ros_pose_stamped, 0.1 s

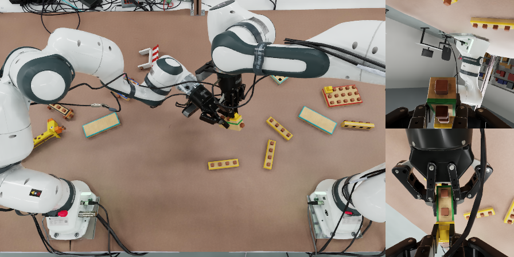R 260 -108 262, -47 -18 -86, 70 -67 -24, 19. L 248 -99 206, -70 -71 -7, 70 -67 -25, 32. Camera -89 23 1038, 35 1 -94, 0 -100 -1
right_pose: {position: {x: 0.2597, y: -0.1084, z: 0.2620}, orientation: {x: -0.874, y: -0.408, z: 0.262, w: 0.018}}
right_gripper: {position: 0.0185}
left_pose: {position: {x: 0.2480, y: -0.0988, z: 0.2059}, orientation: {x: 0.634, y: 0.365, z: -0.657, w: 0.184}}
left_gripper: {position: 0.0322}

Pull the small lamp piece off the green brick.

right_pose: {position: {x: 0.2695, y: -0.1024, z: 0.2710}, orientation: {x: -0.873, y: -0.406, z: 0.270, w: 0.013}}
right_gripper: {position: 0.0000}
left_pose: {position: {x: 0.2402, y: -0.1047, z: 0.1969}, orientation: {x: 0.634, y: 0.365, z: -0.656, w: 0.184}}
left_gripper: {position: 0.0000}
